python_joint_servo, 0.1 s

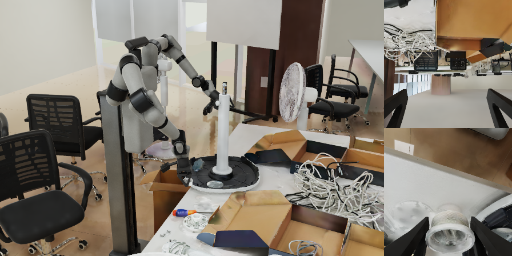R joints -63 41 -105 -103 -73 -20 -37, 281 -105 86, 13 6 -99, -33 94 1, 46. L joints -82 93 -112 -102 -96 14 5, 352 416 309, 82 -7 -57, 8 100 0, 89. Camera 860 -1661 965, -31 89 -34, 94 33 0
right.servo_j([-1.097, 0.720, -1.833, -1.795, -1.274, -0.342, -0.652])
right.gripper.move(0.046)
left.servo_j([-1.423, 1.622, -1.962, -1.777, -1.680, 0.242, 0.079])
left.gripper.move(0.089)

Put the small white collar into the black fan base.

right.servo_j([-1.103, 0.691, -1.816, -1.777, -1.283, -0.386, -0.644])
right.gripper.move(0.000)
left.gripper.move(0.090)
